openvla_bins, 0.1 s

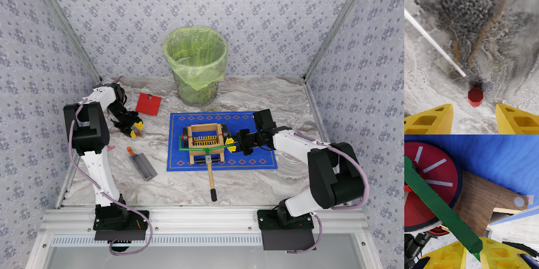R 113 46 859, -73 21 65, 19 98 -10, 10. L -306 -13 963, 28 61 74, 50 -75 44, 35. Camera 853, -1 -50 -87

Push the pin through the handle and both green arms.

128 128 128 128 128 128 0 128 128 128 127 128 129 79
